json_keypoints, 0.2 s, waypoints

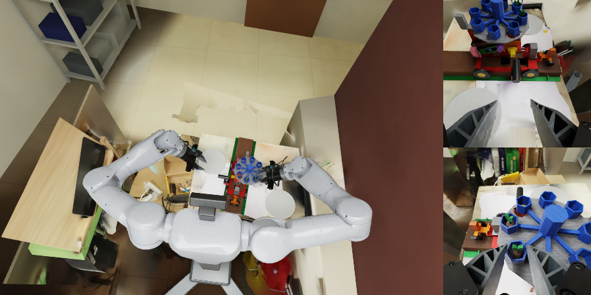R 336 -193 178, 6 70 -72, 100 -8 0, 22. L 366 75 185, -5 -65 -76, -100 8 0, 39. Camera -155 -47 1355, 48 3 -88, 10 -99 2
{"right": {"points": [329.2, -277.0, 263.8, 314.7, -191.7, 178.0, 357.0, -195.1, 178.0]}, "left": {"points": [371.6, 153.5, 276.1, 336.1, 77.6, 185.3, 395.0, 73.0, 185.3]}}

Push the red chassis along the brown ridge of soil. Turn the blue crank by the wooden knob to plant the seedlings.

{"right": {"points": [328.4, -276.4, 264.3, 314.8, -191.8, 177.9, 356.0, -194.8, 178.3]}, "left": {"points": [368.2, 125.8, 266.5, 332.1, 52.7, 173.6, 391.0, 47.7, 173.5]}}
